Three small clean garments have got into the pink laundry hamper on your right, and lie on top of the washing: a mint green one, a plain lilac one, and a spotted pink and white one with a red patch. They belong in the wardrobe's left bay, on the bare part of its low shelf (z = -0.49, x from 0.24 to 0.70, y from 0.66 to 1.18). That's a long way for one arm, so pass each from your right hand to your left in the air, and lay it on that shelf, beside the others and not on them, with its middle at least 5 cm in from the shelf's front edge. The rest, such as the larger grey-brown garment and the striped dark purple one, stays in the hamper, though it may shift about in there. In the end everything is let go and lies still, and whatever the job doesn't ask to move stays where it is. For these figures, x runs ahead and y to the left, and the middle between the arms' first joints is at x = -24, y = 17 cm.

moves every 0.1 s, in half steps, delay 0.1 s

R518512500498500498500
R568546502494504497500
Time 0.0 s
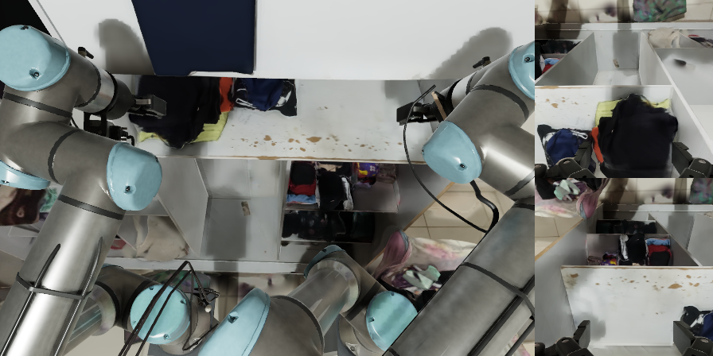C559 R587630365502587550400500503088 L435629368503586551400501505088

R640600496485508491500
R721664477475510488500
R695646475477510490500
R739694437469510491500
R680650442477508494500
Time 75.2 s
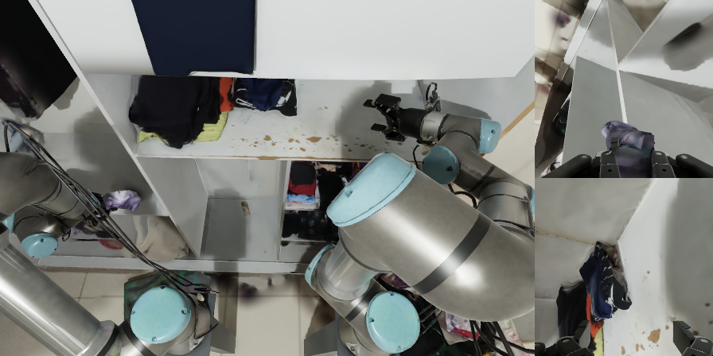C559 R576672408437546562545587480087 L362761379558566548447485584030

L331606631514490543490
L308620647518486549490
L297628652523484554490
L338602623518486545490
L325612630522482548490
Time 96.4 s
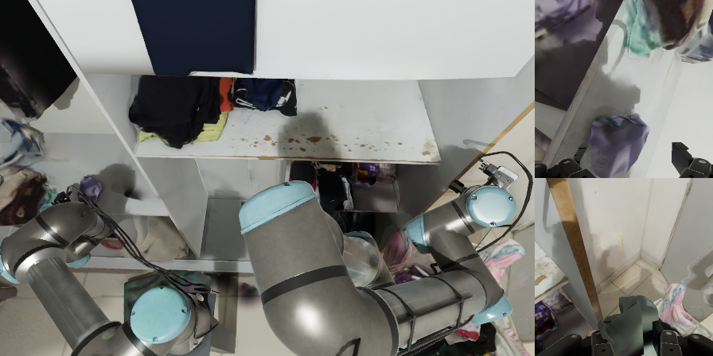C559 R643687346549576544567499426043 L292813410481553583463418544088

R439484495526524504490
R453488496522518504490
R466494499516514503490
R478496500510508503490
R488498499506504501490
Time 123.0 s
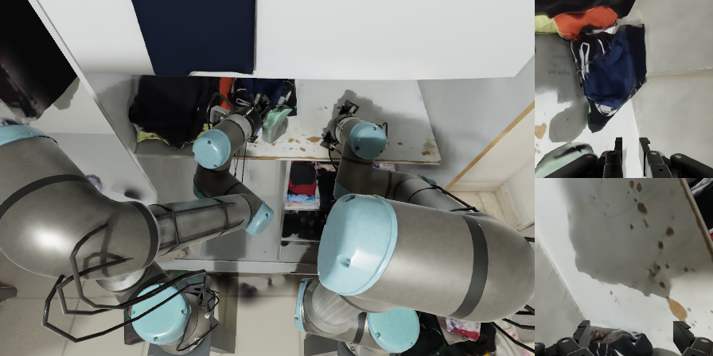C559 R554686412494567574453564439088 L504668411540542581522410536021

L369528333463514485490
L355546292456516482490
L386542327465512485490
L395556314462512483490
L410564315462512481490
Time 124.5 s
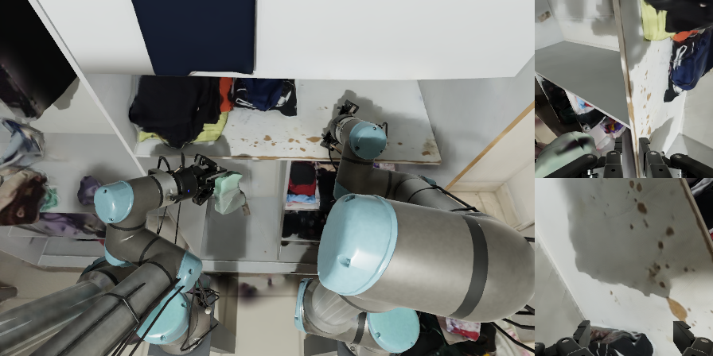C559 R554686412494567574453564439088 L474681362558559557514424564021

hold
L498502504
L491506509498500504490
L477514518499502508490
L458522528497502514490
L439534537496504520490
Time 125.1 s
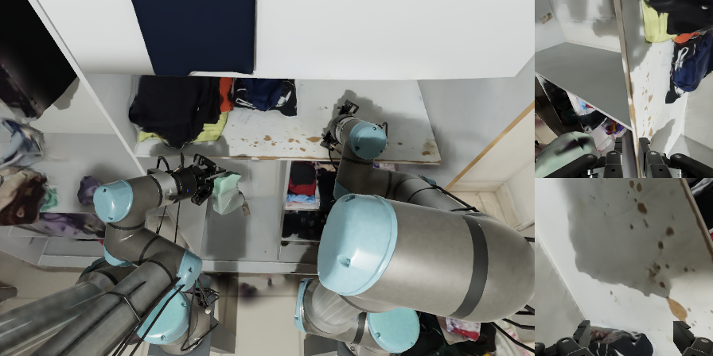C559 R554686412494567574453564439088 L473682362557559556515425564021

L418544545494506523490
L396554551492508525490
L374562553492508523490
L354570553492508519490
L334576551491508515490
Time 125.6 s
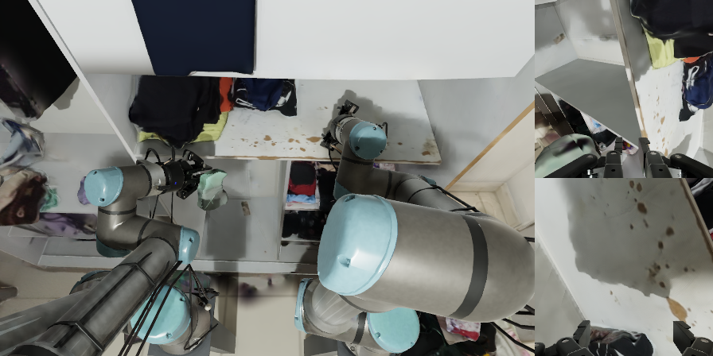C559 R554686412494567574453564439088 L460689369551568552526430566021

L317582544493508509490
L302584535496508504490
L289586523500506498490
L282586507505504493490
L279584493511500489490
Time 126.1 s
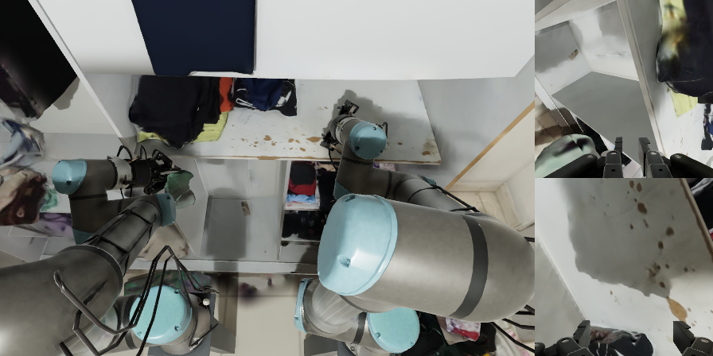C559 R554686412494567574453564439088 L436700375549572548532434568021

L281582479515496487490
L290578466519494486490
L303572457521492486490
L323566451523490488490
L347556451523490490490
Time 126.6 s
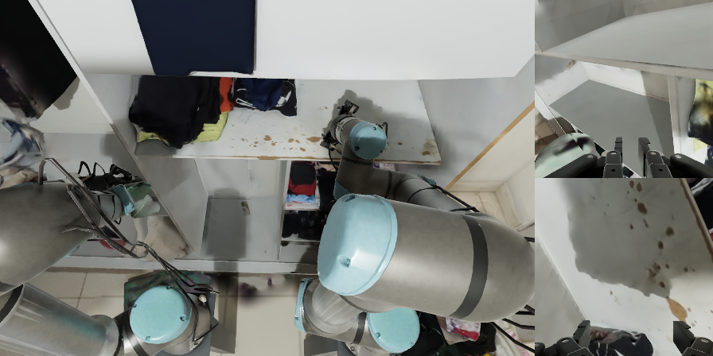C559 R554686412494567574453564439088 L401713372553565554526427563021

L376546457519490492490
L409534466516492497490
L442522477510494497490
L467514487506496499490
L481508494
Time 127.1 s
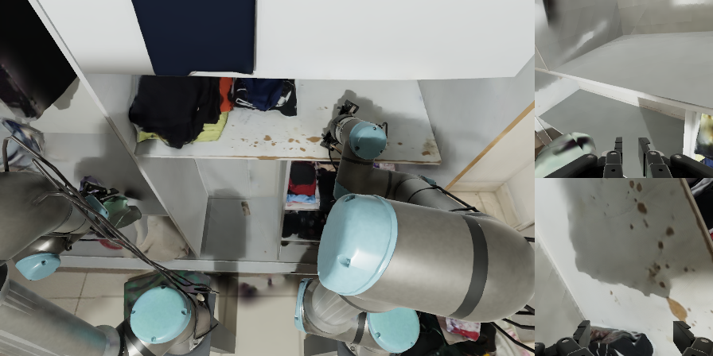C559 R554686412494567574453564439088 L385719366553558561521421557021

L492504497
L494502501
hold
hold
hold
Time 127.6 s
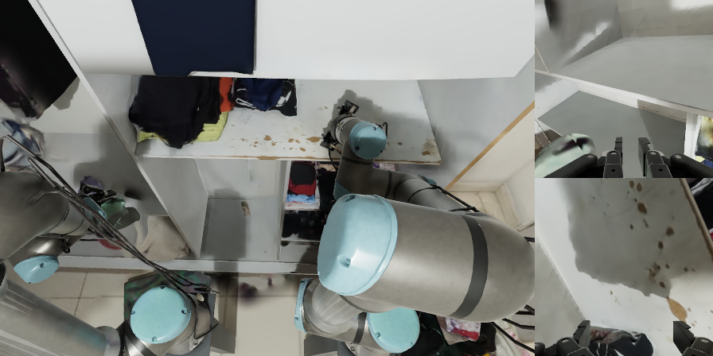C559 R554686412494567574453564439088 L382720365553557563520420556021

L493504509
L473518533498500502490
L444538567497498506490
L411568610493498509490
L383602653491496513490
L362638691491494517490
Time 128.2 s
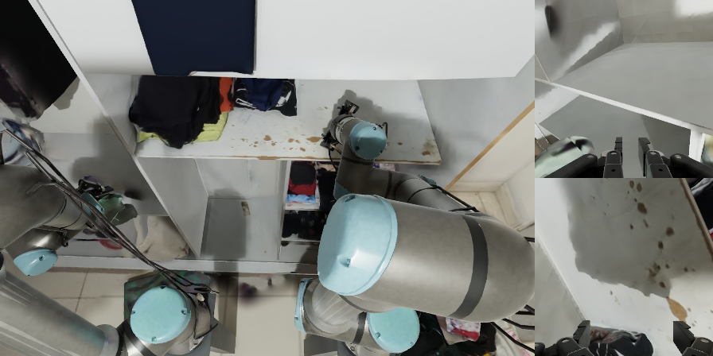C559 R554686412494567574453564439088 L378723370552559563521421557021

L389618656493494513490
L385644675493492515490
L386672689493492517490
L411642652495492512490
L412672666495490514490
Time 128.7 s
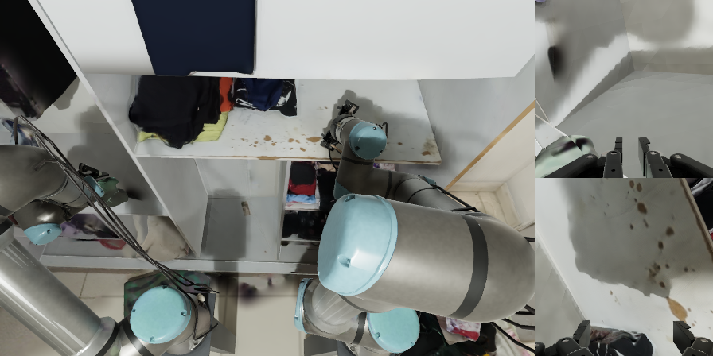C559 R554686412494567574453564439088 L358744398544565562526425561021

L421692672495488516490
L440658636497490512490
L446676639497490512490
L457680632499490512490
L465682626501488512490
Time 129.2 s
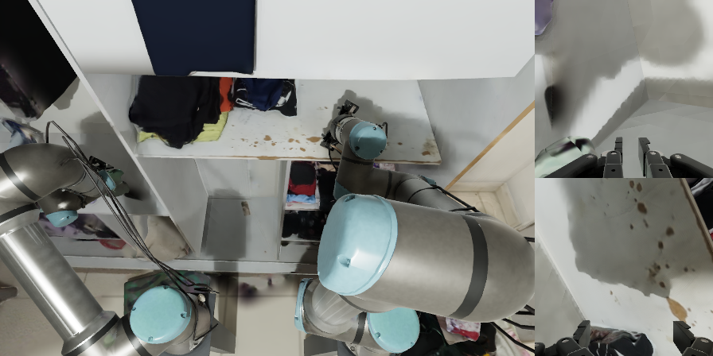C559 R554686412494567574453564439088 L346769422536569562528428564021

L475668609501490512490
L485634582501490508490
L493590553501494506490
L497554530
L499528514
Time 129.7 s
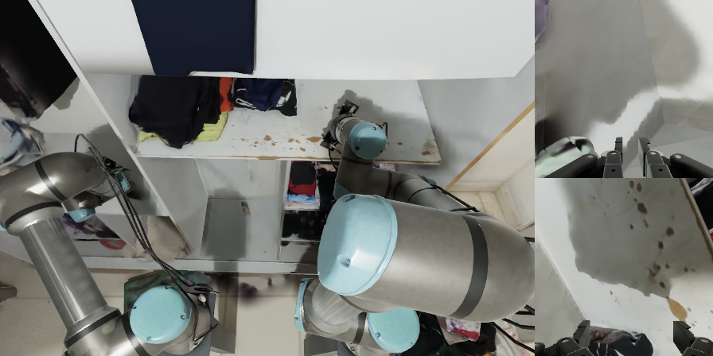C559 R554686412494567574453564439088 L342791436530571564529429565021

L501514506
L502506504
hold
hold
hold
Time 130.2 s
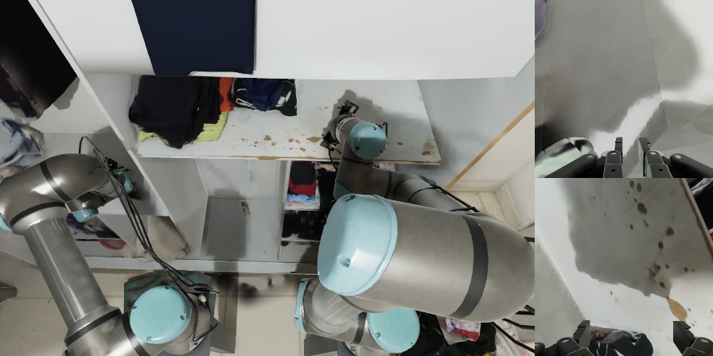C559 R554686412494567574453564439088 L342795438529571565529429565020

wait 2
L500510498
L500522498
L498534498
L498540498
L494542501
L492544503500496500490
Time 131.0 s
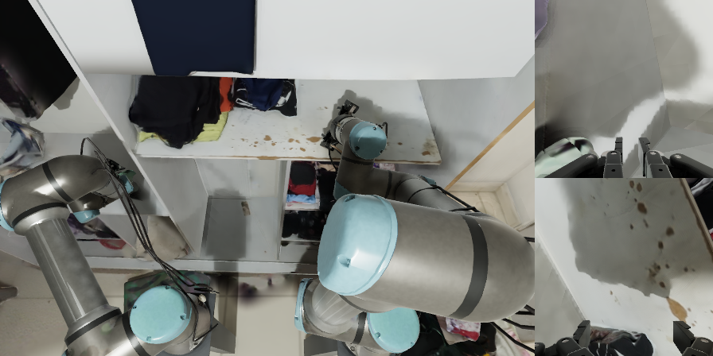C559 R554686412494567574453564439088 L342798438529571564529430565020

L488546505
L488540505
L483538508498494500490
L477534508
L469532511496494502490
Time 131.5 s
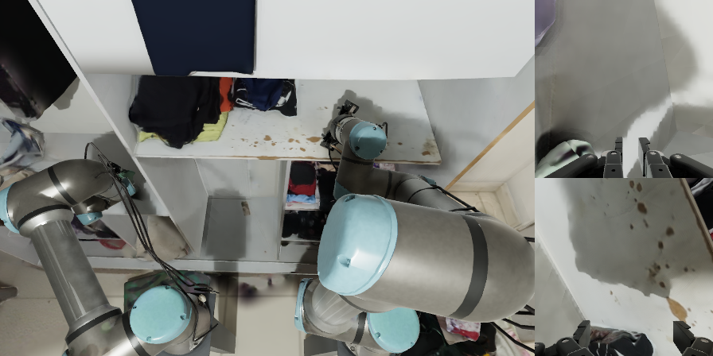C559 R554686412494567574453564439088 L341804438528571565528430566020

L467532511496494502490
L465530513496496502490
L467530513498496500490
L467528513
L469526511498496500490
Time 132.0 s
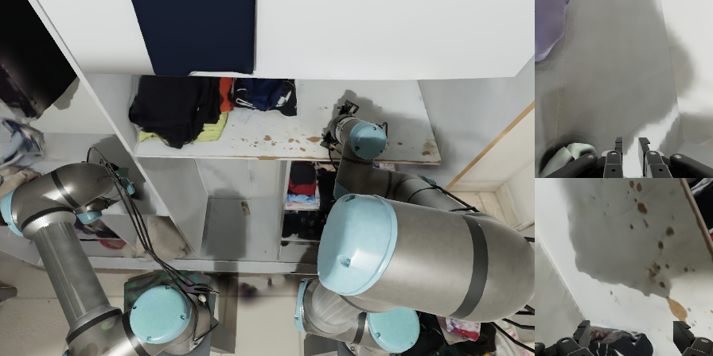C559 R554686412494567574453564439088 L337808440525572564527431567020

L471524511
L475522508
L478518506
L480518506
L482516506498498500490
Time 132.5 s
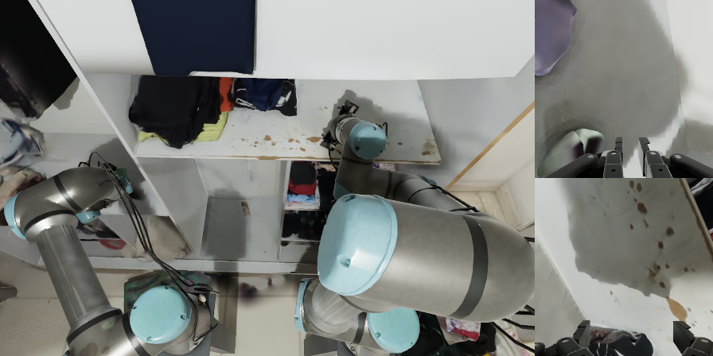C559 R554686412494567574453564439088 L333811442524573564526431568020

L484516505
L484516505
L486516503500498500490
L488514503
L488514501
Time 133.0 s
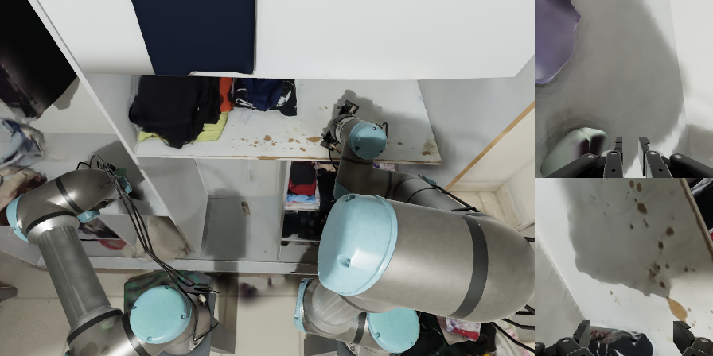C559 R554686412494567574453564439088 L330813443524573564525432569020

L490512501498498500490
L490510501
L492510501
L492510501
L492510501
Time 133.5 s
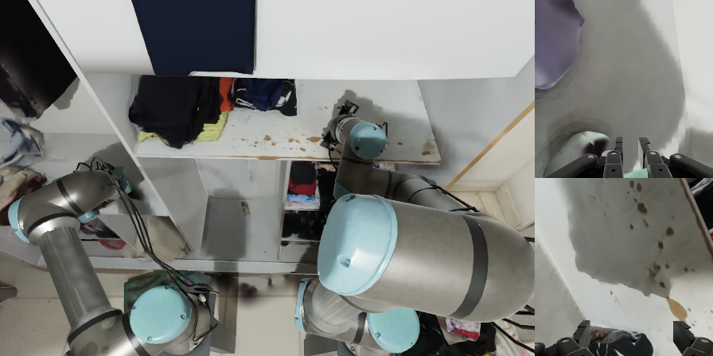C559 R554686412494567574453564439088 L329814444523573564525432569020

L492510501
L492508501
L492508501500498500490
L492508501
L492508501
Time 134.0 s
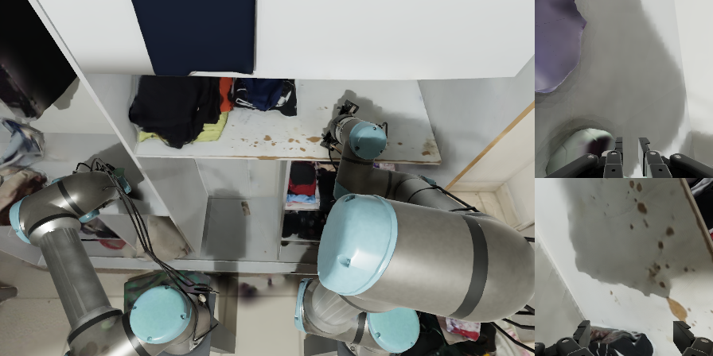C559 R554686412494567574453564439088 L328815444523574564525432569020

L492508501
L492508501
L494508501
L496506500
L496506500
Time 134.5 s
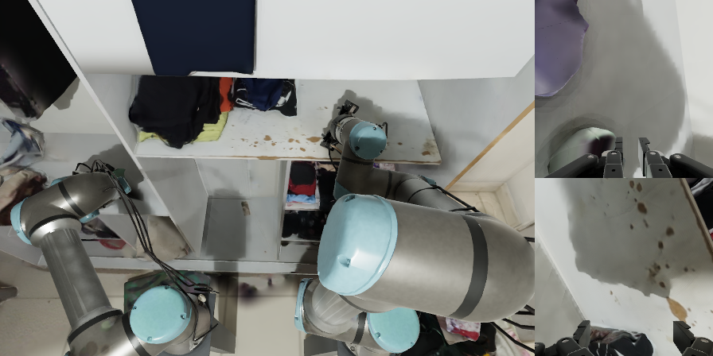C559 R554686412494567574453564439088 L327816444523574564524432569020

L498504500
L498504498
hold
hold
hold
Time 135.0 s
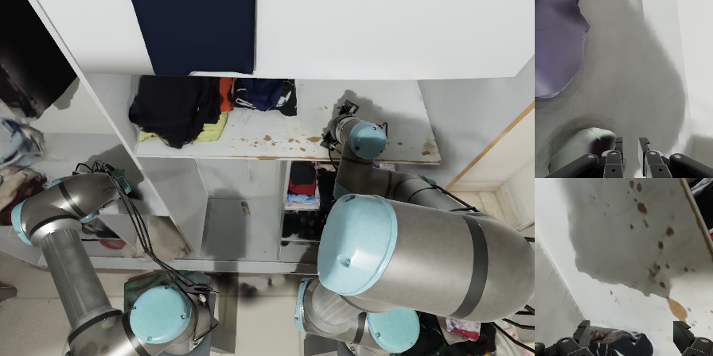C559 R554686412494567574453564439088 L327817444523574564524432569020

hold
hold
hold
hold
hold
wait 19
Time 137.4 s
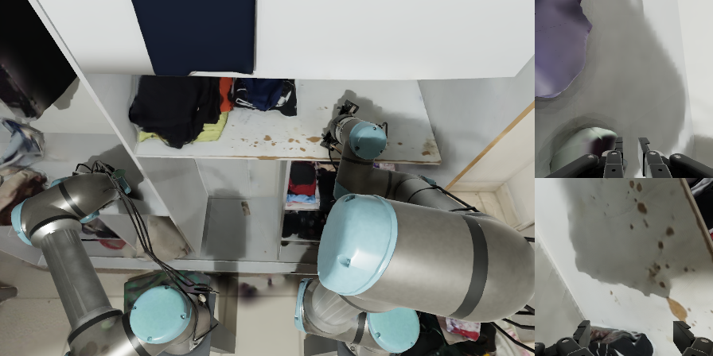C559 R554686412494567574453564439088 L327817444523574564524432570020

hold
hold
hold
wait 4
L500500500500498500525
L500500500500498500525
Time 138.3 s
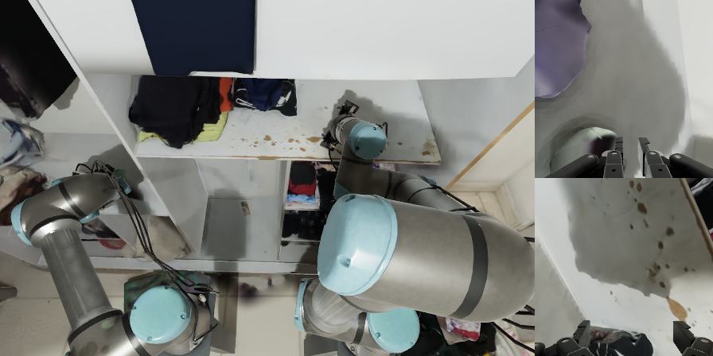C559 R554686412494567574453564439088 L327817444523574564524432570020

L500500500500498500525
L500500500500500500525
L500502500500500500522
L500502498498500500507
L502504498
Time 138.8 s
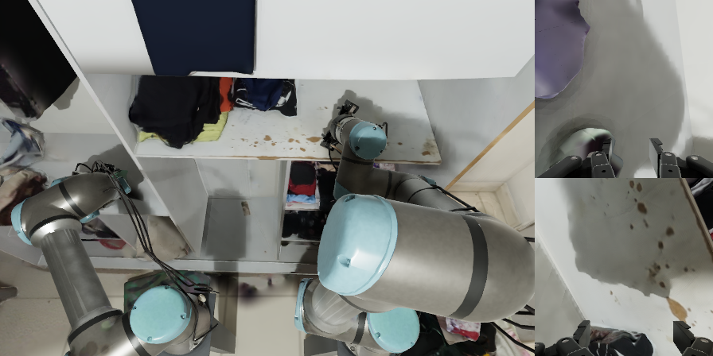C559 R554686412494567574453564439088 L327816445522573564524432569045

L500504498
hold
hold
hold
hold
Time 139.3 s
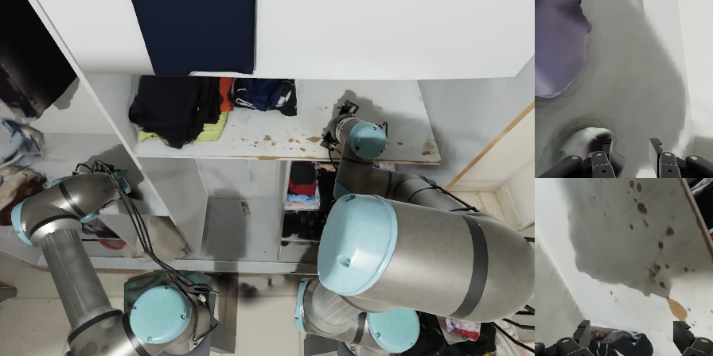C559 R554686412494567574453564439088 L327817444522574564524433570044

hold
L500488496500500500518
L497476494500500500518
L497466490502500500518
L495456490502500500518
L493454491502500500509
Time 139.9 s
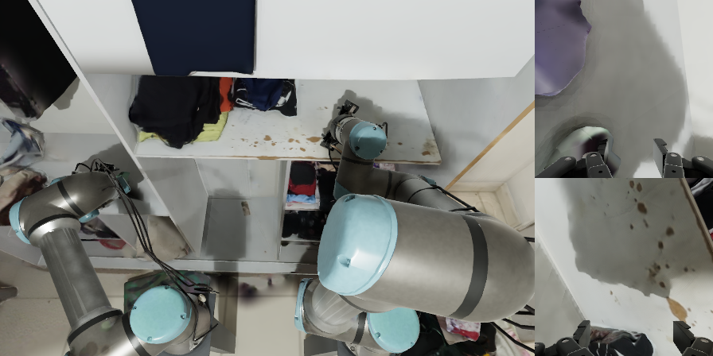C559 R554686412494567574453564439088 L327816444522574563524433570053

L493452489502500500526
L493450489502500500526
L493450487502500500526
L493450485502500500526
L493450485502500502517
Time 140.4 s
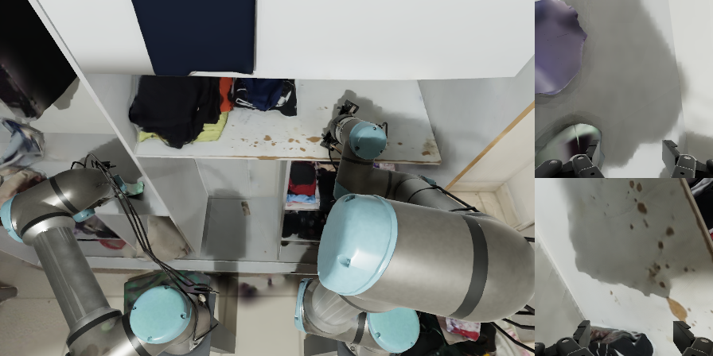C559 R554686412494567574453564439088 L326809441522574563524433570078

L493454487
L493452485
L493452485
L490452483
L490450483
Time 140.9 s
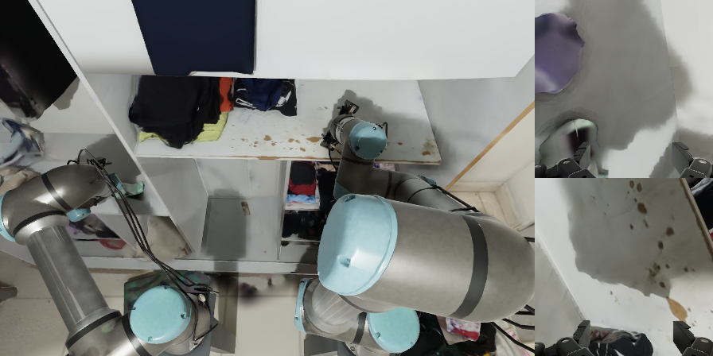C559 R554686412494567574453564439088 L326803439522574564524433570088

L490450483
L493458485
L495468490
L495480494
L498486498
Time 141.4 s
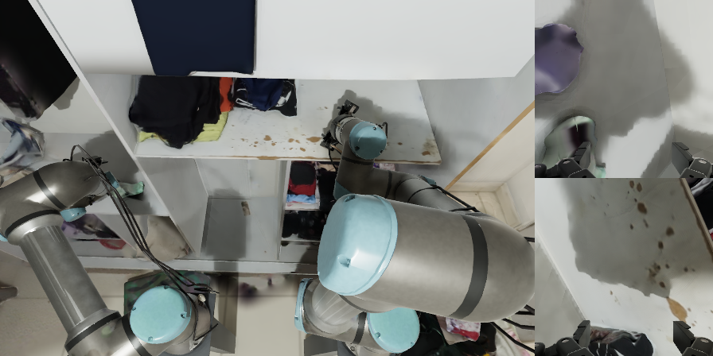C559 R554686412494567574453564439088 L325797436522574564524433570088

L498492500
L498494500
hold
hold
hold
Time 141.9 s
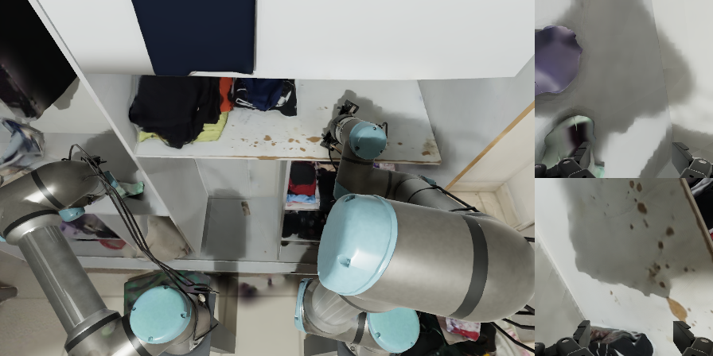C559 R554686412494567574453564439088 L324795436522574564524432570088

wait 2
R508500497
R526500494498500496500
R553498487495500492500
R586496476491502487500
R619492463488502481500
R648492449484502477500
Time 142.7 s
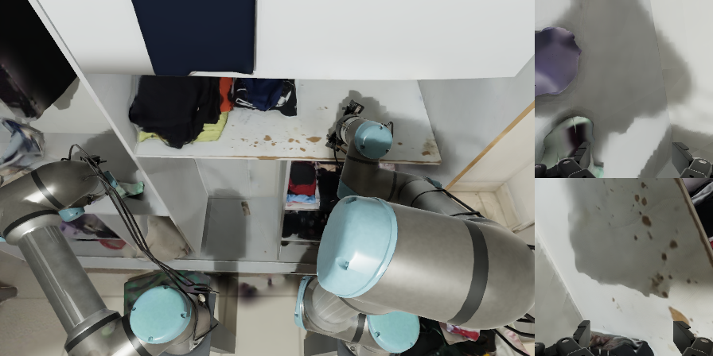C559 R559685411496568573454564438088 L324795436522573564524432569088

R673490431480502476500
R691490409478502474500
R699492388473500472500
R699492366471500472500
R693496347470498475500
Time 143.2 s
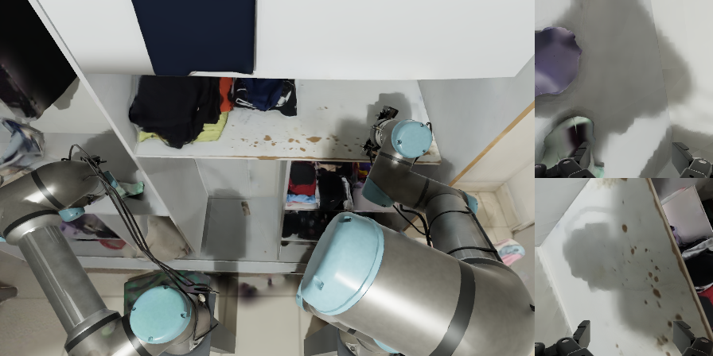C559 R585684400506575566462563432088 L324795436522574564524432569088

R680498330470498479500
R661502319470496481500
R640504313471496485500
R616506311473494488500
R592510317475494490500
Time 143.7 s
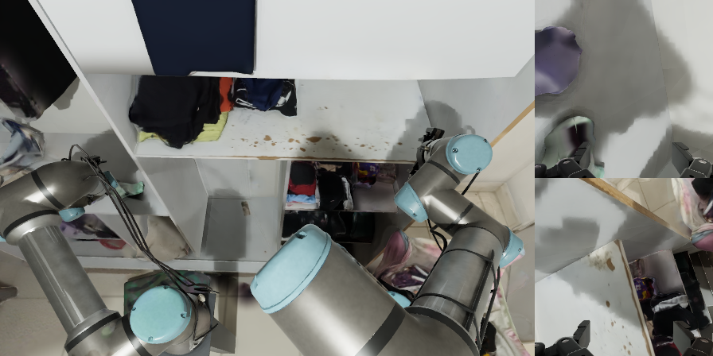C559 R612684376515583553470555422088 L324795436522574564524432570088

R569512325479494494500
R550514339482494496500
R533516355486494497500
R519516374488494499500
R509516393490494499500
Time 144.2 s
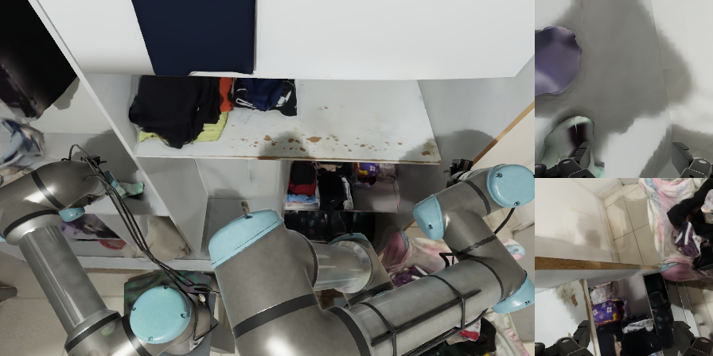C559 R623685350517588544475547416088 L324795436522574564524432570088

R502514413494494501500
R500512434496496500500
R498508454
R498506472
R499504484
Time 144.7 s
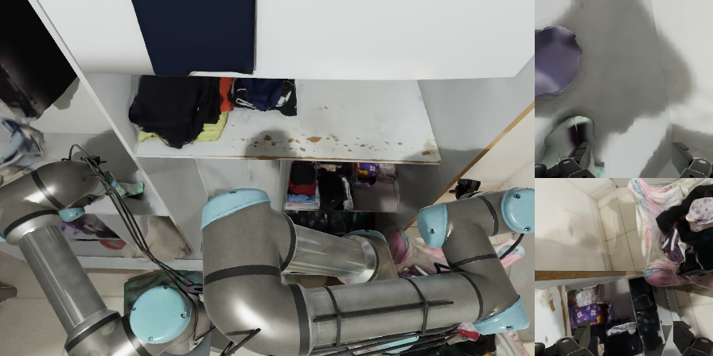C559 R623687338516590542477544413088 L324795436522574564524432570088

R499502492
hold
hold
hold
hold
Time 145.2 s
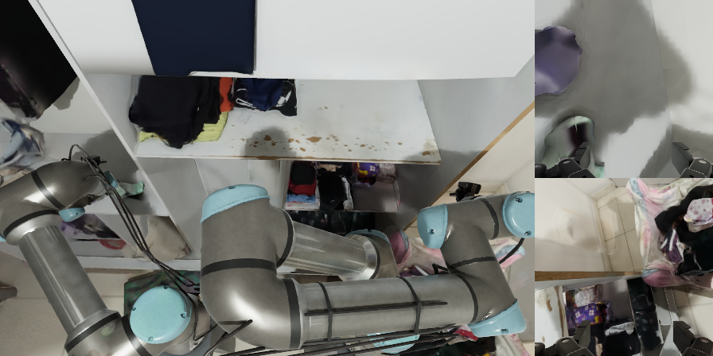C559 R623687336516590542477544413088 L324795436522574564524432570088

hold
R504500500
R514500499498504502500
R532502493498510504500
R553504489497518508500
R577508483495524510500
R602514477495532514500
R624524471493540517500
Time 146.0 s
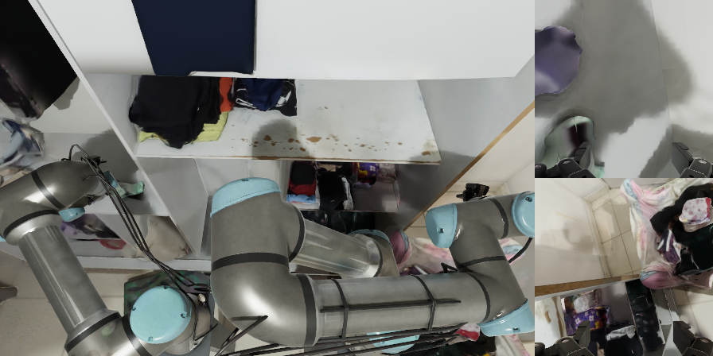C559 R627688335515590540472543414088 L324795436522574564524432570088

R646536465494546519500
R665550457494552521500
R680568450492558523500
R694590441492562525500
R701614434490566525500
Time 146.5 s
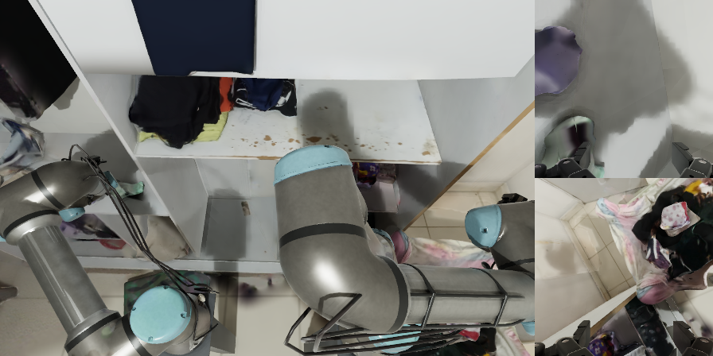C559 R647693330515593534450537422088 L324795436522574564524432570088

R704640426490570525500
R657614440492554519500
R653634436492556519500
R650656429492560519500
R653690418490566521500
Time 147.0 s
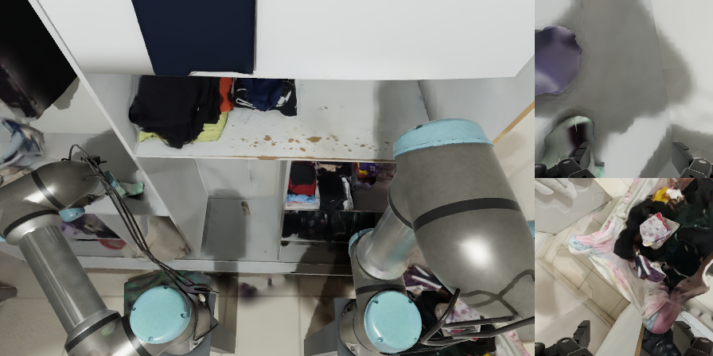C559 R675709321513596525423526441088 L324795436522574564524432570088

R621658433491554517500
R614682428491556517500
R604702423491558517500
R599732413489564517500
R574690429491552513500
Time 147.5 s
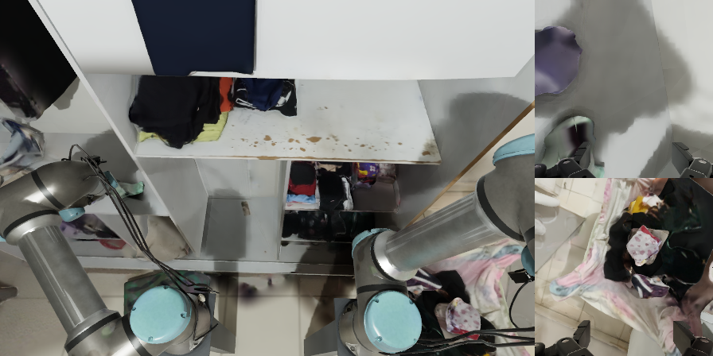C559 R695734310510598518407515466088 L324795436522574564524432570088

R562706426489554513500
R546718426489554513500
R531740423489558513500
R521692438491546511500
R507698439491546511500
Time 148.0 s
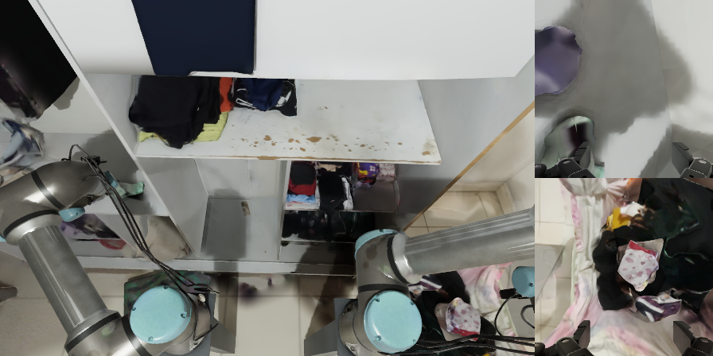C559 R706770298506599510400506497088 L324795436522574564524432570088

R493696442491546509500
R483702441491546509500
R471700444491546509500
R465686449491542507500
R462662457491538507500
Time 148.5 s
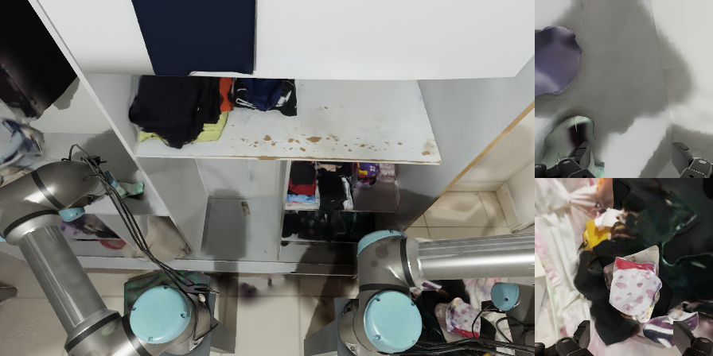C559 R705799289502600504402501520088 L324795436522574564524432570088

R465630467492530505500
R472594476494522505500
R482560483496514502500
R489536491498508502500
R495518494
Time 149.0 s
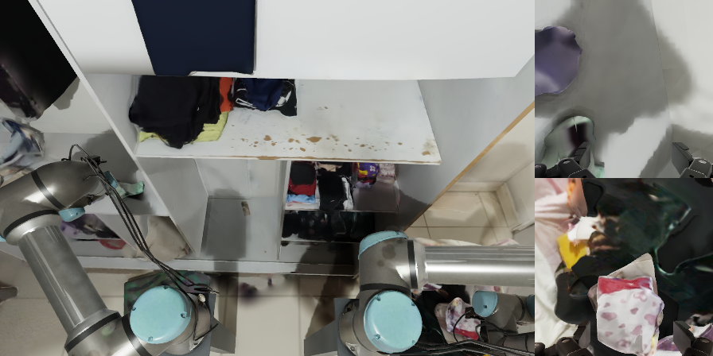C559 R700817284500600501406500534088 L324795436522574564524432570088

R498510496
R500506498
hold
hold
hold
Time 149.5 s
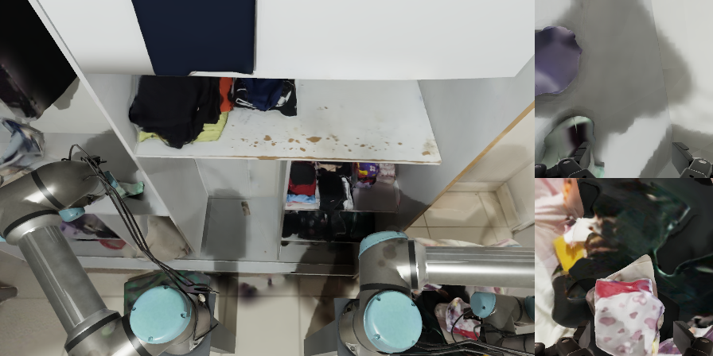C559 R699819284499600500407499536088 L324795436522574564524432570088

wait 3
R500510500
R498522500500498500500
R498534500
R498542500500496500500
R498546500
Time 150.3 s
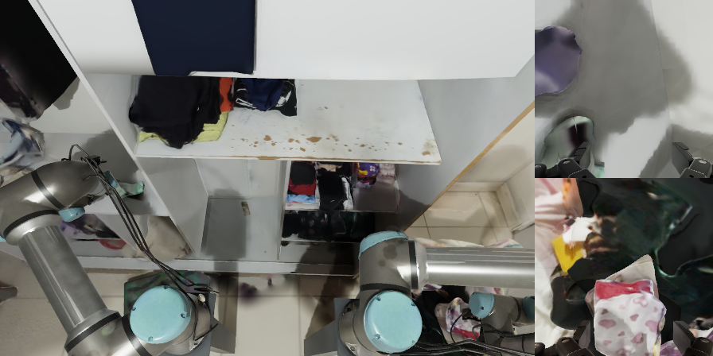C559 R699821284499600500407499536088 L324795436522574564524432570088

R498548500500494500500
R498550498
R498546498
R498546498
R498546498
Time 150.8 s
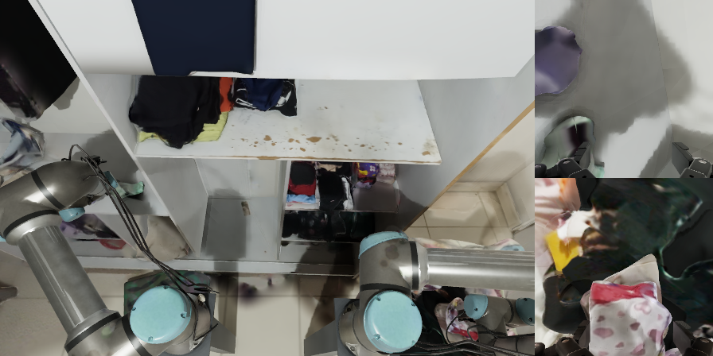C559 R699828283500600500406499533088 L324795436522574564524432570088

R500546500
R500548500
R500548500
R500546500
R500536500
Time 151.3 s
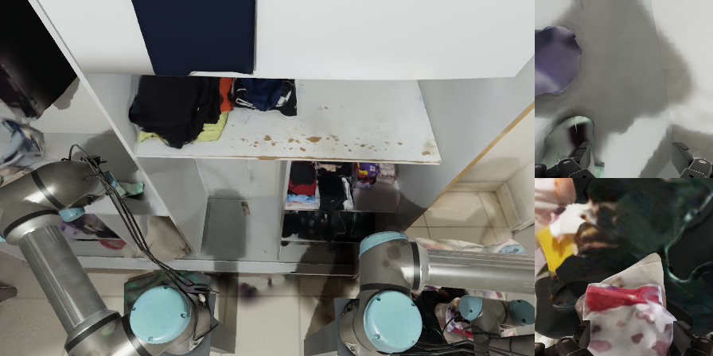C559 R699835283500600500406499533088 L324795436522574564524432570088

R500526500
R500516500
R500510500
R500506500500498500460
R500504500500498500460
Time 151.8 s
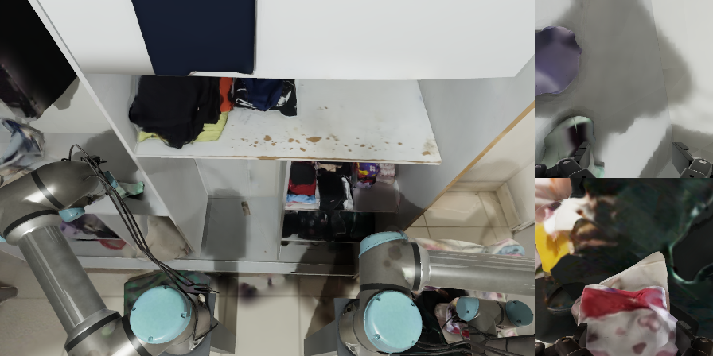C559 R699839283500600500406499533088 L324795436522574564524432570088

R500502500500498500460
hold
R498500500500500500460
R496500500500500500460
R496500500500500500460
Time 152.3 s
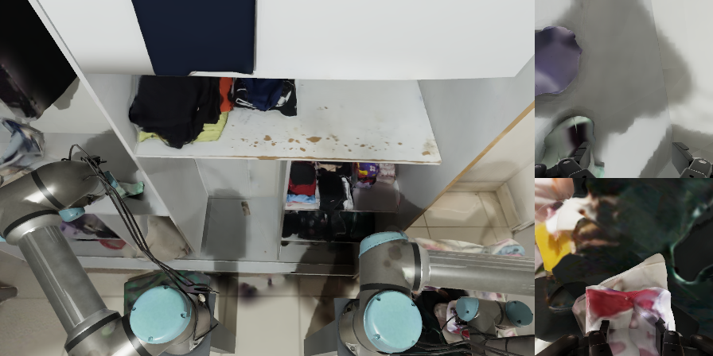C559 R699840283500600500405500532048 L324795436522574564524432570088

R498500500500500500460
R498500500500500500461
R498500500500500500461
R500500500500500500461
hold
